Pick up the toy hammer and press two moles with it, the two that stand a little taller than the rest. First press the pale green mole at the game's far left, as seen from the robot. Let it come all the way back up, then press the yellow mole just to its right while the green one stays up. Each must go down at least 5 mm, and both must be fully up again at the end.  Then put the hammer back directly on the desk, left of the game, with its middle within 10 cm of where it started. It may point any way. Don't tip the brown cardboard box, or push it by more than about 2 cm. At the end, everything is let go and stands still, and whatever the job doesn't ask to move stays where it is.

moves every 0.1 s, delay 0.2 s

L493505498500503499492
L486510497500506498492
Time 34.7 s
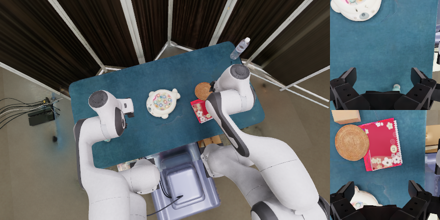C577 R568716318501600499522499402085e594632203 L444717292502600498523498403085e470631178

L473518494500510497487
L467522494499512497492
L462525492499514497487
L460527493499516496492
L458528492500516496487
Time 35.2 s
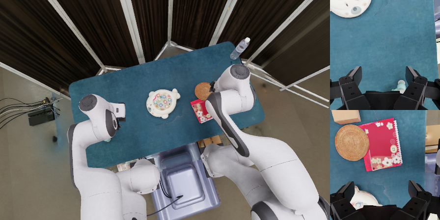C577 R568716318501600499522499402085e594632203 L433724289506600497507497400067e467629182

L457528491499516496492
L457527492499517496495
L458527492499517495500
L457528493500516495500
L459528492499516496500
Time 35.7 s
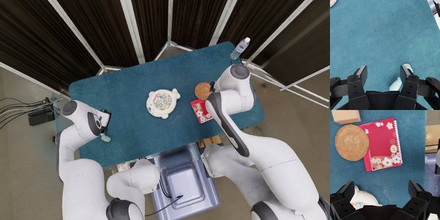C577 R568716318501600499522499402085e594632203 L412739284512599493476496403053e459625195

L461529492499516496500
L462531493499516495500
L465532493500515495500
L469531493500514496500
L481528495500512497500
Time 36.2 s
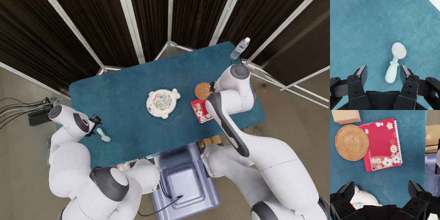C577 R568716318501600499522499402085e594632203 L394752279516598487450497413053e451624214

L489525496500509498500
L497519498500506498500
L500514498500505499500
L500507499
L500503500
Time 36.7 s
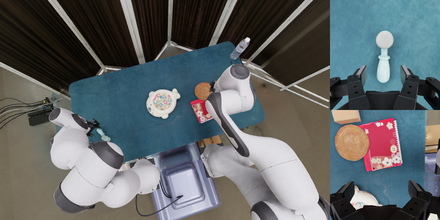C577 R568716318501600499522499402085e594632203 L385766276518597483434499425053e445627232

hold
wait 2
L502512499
L504523497500501500500
L504529496
L503524498500501500500
